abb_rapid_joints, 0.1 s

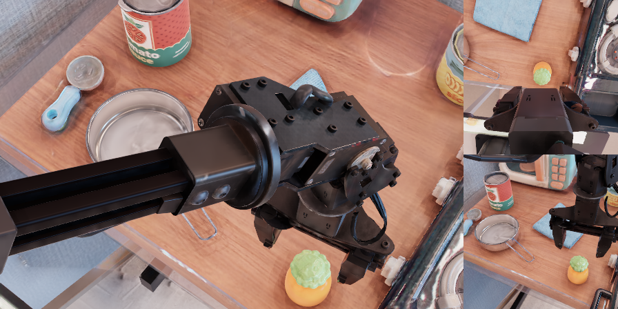R joints -23 -4 32 0 60 -31, 226 -95 103, 1 1 -100, 12 -99 -1, 55. Camera 38 -155 583, 40 28 -88, 57 -82 0
MoveAbsJ [-22.9,-4.0,32.1,0.0,60.2,-30.9], vmax, fine, tool0;
g_MoveTo 54.6;

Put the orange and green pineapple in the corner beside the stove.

Stop;
